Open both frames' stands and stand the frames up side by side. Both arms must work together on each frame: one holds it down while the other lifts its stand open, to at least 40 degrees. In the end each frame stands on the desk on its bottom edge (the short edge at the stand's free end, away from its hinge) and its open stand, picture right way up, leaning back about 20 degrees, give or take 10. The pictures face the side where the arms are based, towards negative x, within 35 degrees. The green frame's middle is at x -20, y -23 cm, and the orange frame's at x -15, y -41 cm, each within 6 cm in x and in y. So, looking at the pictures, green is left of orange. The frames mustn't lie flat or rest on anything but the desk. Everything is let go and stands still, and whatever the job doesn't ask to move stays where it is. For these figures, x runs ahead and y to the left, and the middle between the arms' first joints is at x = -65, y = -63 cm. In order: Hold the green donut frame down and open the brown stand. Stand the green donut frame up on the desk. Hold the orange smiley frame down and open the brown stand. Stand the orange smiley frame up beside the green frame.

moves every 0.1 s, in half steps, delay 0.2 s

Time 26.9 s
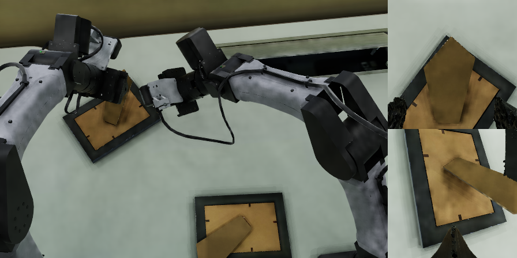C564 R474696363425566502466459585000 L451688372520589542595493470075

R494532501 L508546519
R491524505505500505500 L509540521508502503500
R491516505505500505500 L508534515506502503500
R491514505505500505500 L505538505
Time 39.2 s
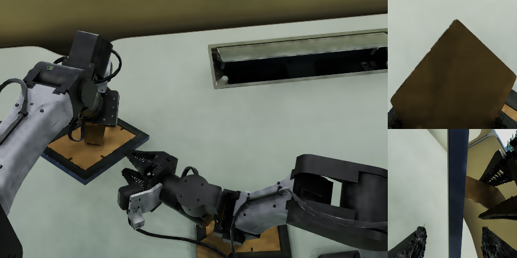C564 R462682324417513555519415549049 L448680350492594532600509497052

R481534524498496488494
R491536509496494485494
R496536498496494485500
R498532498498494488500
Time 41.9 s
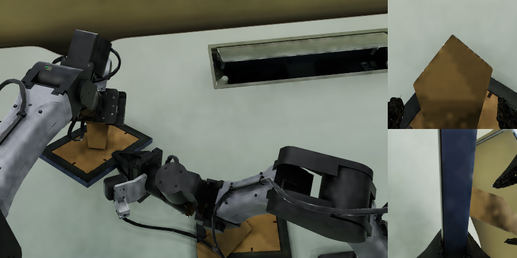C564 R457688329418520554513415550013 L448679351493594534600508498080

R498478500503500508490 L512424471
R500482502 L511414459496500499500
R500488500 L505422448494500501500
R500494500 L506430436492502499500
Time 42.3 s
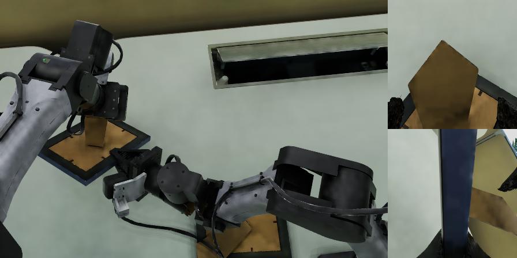C564 R456685329417516554516414549013 L450672351494593536600508496080

L511436429492504499500
L516444425490504497500
R489496509490498503490 L522448420493508493500
R478494517479496507490 L525452416493510491500
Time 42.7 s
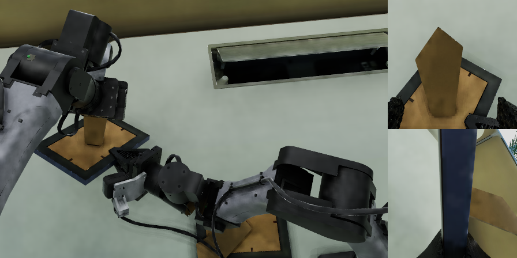C564 R456684330417515554517414549013 L453659345496593537600507493080

R467492520472494513490 L527460415493512489500
R460494529466494514490 L529462413496514487500
R460508531462494513490 L531466411496516485500
R462526527461492507490 L529472413496516485500
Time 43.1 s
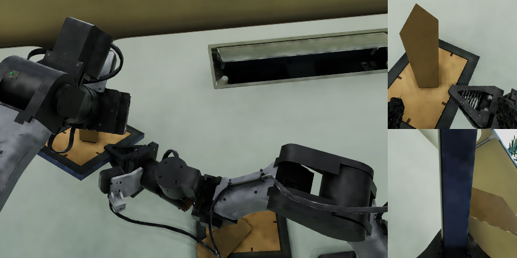C564 R453681331416512552521418554013 L457651334502592539599504487080

R458542527455490504490 L526480407492516485500
R454556526451488502490 L524490404490518487500
R461562523456488498490 L519502416487514490500
R457560525451488502490 L514508419487514490496
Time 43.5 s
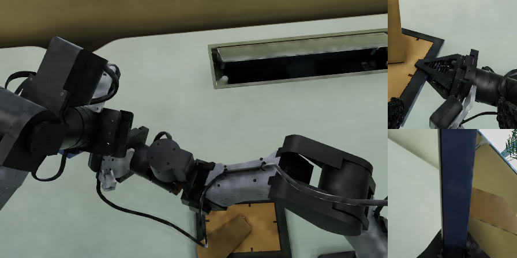C564 R447674335413508548529429565013 L462643323513589543597497477080

R452554528449488506490 L512510423487514490500
R443550533444486509490 L508516440487510494500
R443548535440486511490 L503518460486506498500
R445550535438484510490 L501524478486502500500
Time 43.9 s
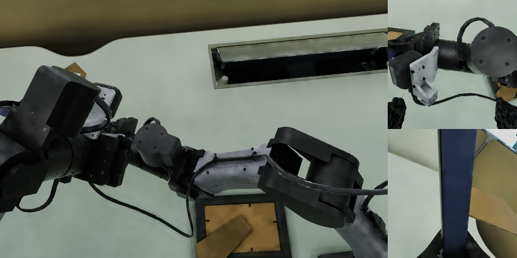C564 R441675340410510542530444577013 L464639312522588542594491468077

R445552535438484508490 L502526486486500502500
R445554533438484508490 L502524488486500502500
R445556533438484508490 L500524488488500502500
R446558531436484508490 L501522490488500502500
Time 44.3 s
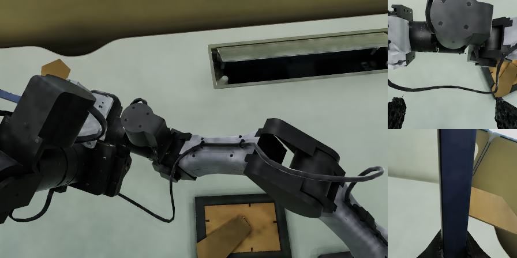C564 R432673346407507535531467589013 L465639310524588541594490467077

R446560531436484508490 L501518494492500503500
R448562532436484508490 L502508498
R451564534436484508490 L502504500
R454570532436484508490
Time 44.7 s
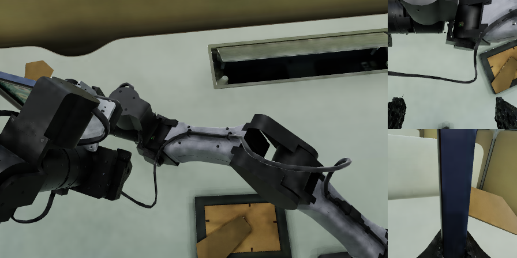C564 R424672351404503527527492596013 L465641308523590537594489467077

R456574533437484506490
R469588524445486501490
R482596516456488496490
R491598509465490491490
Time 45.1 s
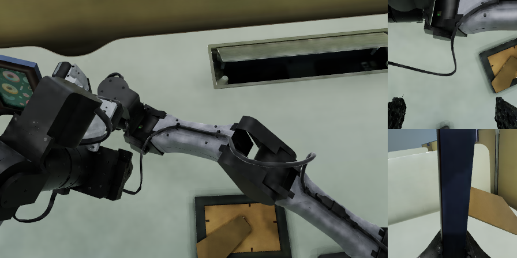C564 R415673357402496520519520596013 L465642308523590536594489468077

R491590507471492492490
R495572507479496491490
R497562508485498492490
R499558508489498493490
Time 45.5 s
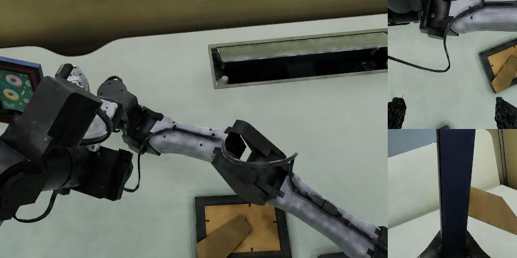C564 R414680357402498518516530594013 L465642308523590536594489467077

R499562508489498493490
R499568508491498493490
R501568508491498493490
R501558508493498493490
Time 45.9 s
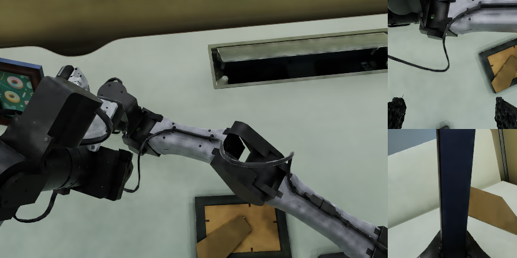C564 R414682357402498517516533593013 L465642308523590536594489467077

R501546508493498495490
R501538508495498495490
R501536508495498495490
R501536508495498495490
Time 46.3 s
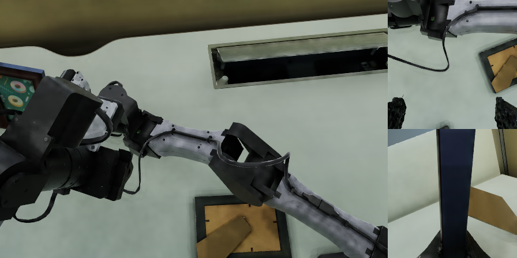C564 R414686357401500517516533593013 L465642308523590536594489467077

R501536508495500495490
R501536508495500495490
R503532506495500495490
R502520502
R500510500
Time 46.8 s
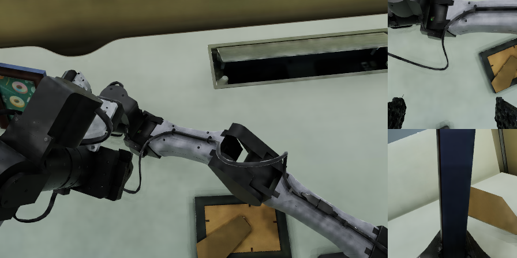C564 R414689358401500517516534593013 L465642308523590536594489467077

R498510498
R498508498
R499508496
R498508498
R498508498
R498508498
R498508498
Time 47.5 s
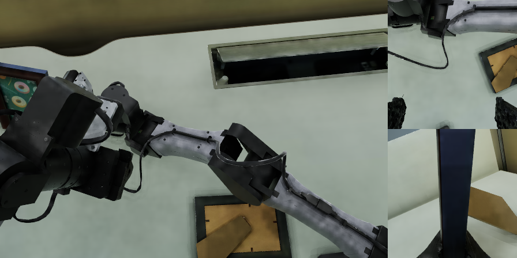C564 R414689358401501517516535592013 L465642308523590536594489467077

R500508498
R500508498
R500508498498500498540 L511508495500502498500
R500508498498500498540 L523518491502506500500
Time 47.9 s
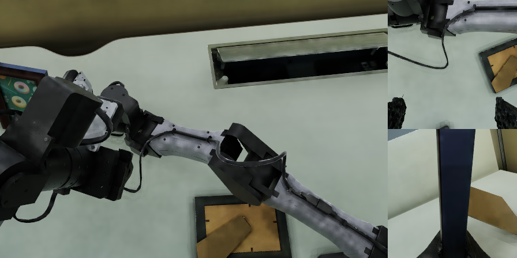C564 R414689358401501517516535592013 L465642308523590536594489467077

R513500496498500498529 L538532485502510500500
R527492493 L546540484506510499500
R554480489 L546536490510508497500
R572440489 L545530494515508496500
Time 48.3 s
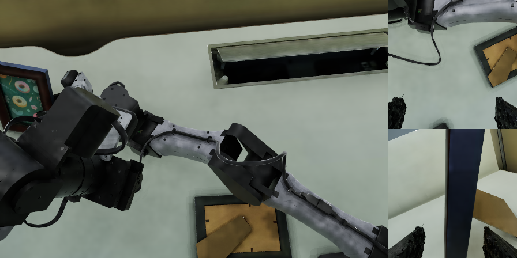C564 R415691358401502517516535592051 L469646305524592532592489461077

R567394496507500511500 L538520501515504494500
R571370499512500518500 L538518503515502494500
R579384494512498516500 L536520503515502494500
R591418483509494507500 L538522499515504496500
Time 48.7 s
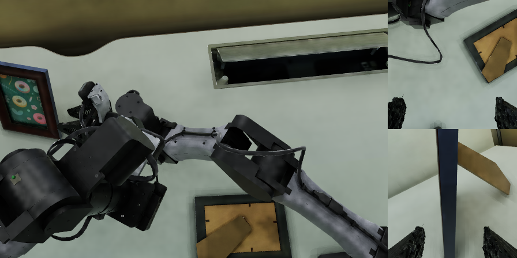C564 R425693355402508516518537591051 L477653301526592530588491453077

R566442486505494505500 L528514506513500496500
R567450482508494503495 L528512506513500494500
R575454477508492501495 L531518506513502494500
R591458469508490497500 L536528499513506496500
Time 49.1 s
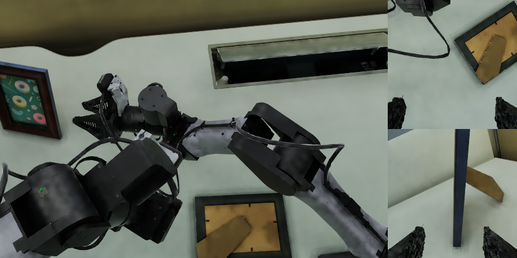C564 R436687354401507514516537591051 L482657298527591531585492449077

R571450481510492499500 L530520504511502495500
R571448481512490500500 L531518506511502495500
R578456474512488498500 L535522507511502495500
R593470465511486493500 L540534501510506499500
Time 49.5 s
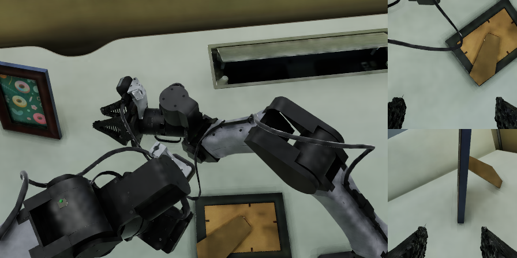C564 R447686350401511511514538591047 L487661296530590531583492444077

R574470473510490497500 L532530504510504499500
R574470473512488498491 L533528506510502497500
R577474467511486495491 L536528505510504497500
R592480461509484491495 L540534501510506497500
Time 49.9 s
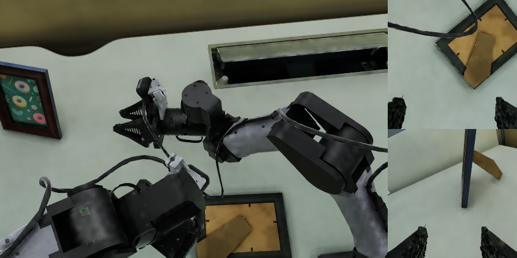C564 R458684347401514506511537592045 L492665294531590531579493440077

R574478469509488493500 L532528504508504497500
R577486467509488491495 L532528504508502497500
R582502460506486487495 L536530505511504495500
R597514454502484482500 L540538499510506497500
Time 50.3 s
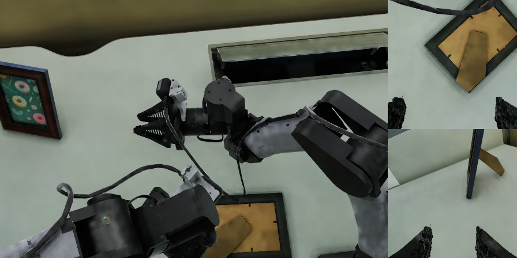C564 R470680344401515501506532594037 L497670292532590530576494435077

R579512464502486484500 L532532504508504497500
R577512461502486484495 L531530506510504497500
R582516454500484482495 L533530506511506495500
R600524446499482480500 L536540501510508497500
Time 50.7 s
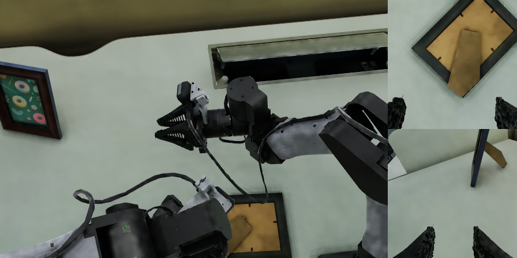C564 R480680341402519497503530595034 L501675290533589530573495432077

R582520454498484482500 L530534504510506497500
R583522452498484482494 L530532506510506497500
R586530444497482479494 L528530506510508497500
R601534436495480477500 L530538504510510497500
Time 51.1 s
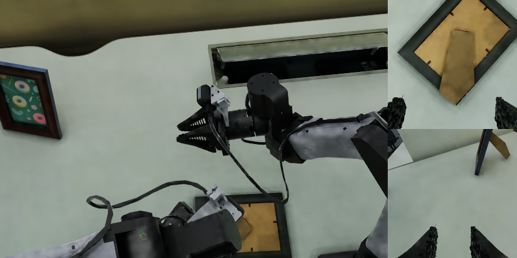C564 R491680338403525492499527596028 L506681288535589529570496429077

R584530444492482481500 L522532505510508499500
R584532438492480481494 L517530506510508497500
R591538431491478479494 L517526510510508497500
R604538427489478476500 L515532510510508497500
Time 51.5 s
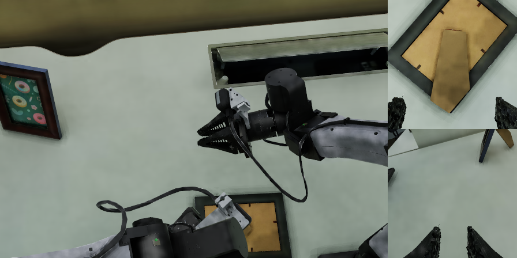C564 R502681335406531488495524597023 L509686287536589529567497426077

R586530430488480482500 L513528510510506499500
R584526426488478482494 L509518509508506499500
R586518424490476485494 L507506509508504497500
R598512424492476483500 L505504511508502497500
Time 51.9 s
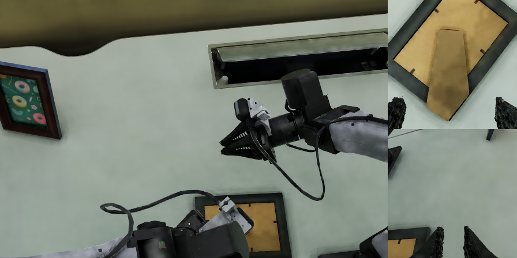C564 R514686331410540482492525596017 L510690287537589528565498424077

R580506426490478487500 L501504510508502499500
R579508417488476486494 L501504510508502499500
R579510415488476484494 L501502508506500501500
R583514420486478482500 L501500506
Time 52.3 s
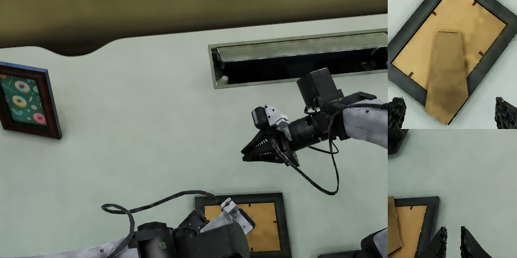C564 R524687328414546478487522597013 L510690287538588529564498423077

R577516419484478480500 L501500504
R554512424480482483500
R546514427480482483493
R541514433478484483493
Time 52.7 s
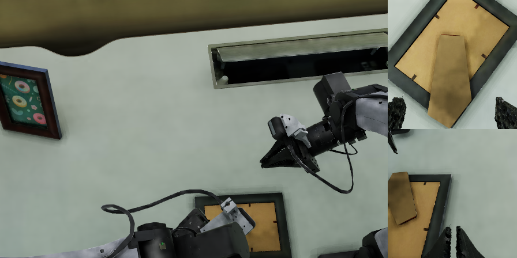C564 R535689324419552473480519596007 L510690288538587531564500423077

R540514437478486483500
R538512438478488485500
R534508440477488487500
R532506440475490487500
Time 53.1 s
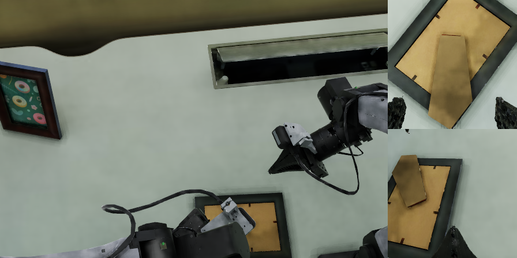C564 R538692322423557470476518595000 L510691288538587532564500423077

R532506440473490487500
R530504439473490487500
R528502441473492489500
R523496443473494491500
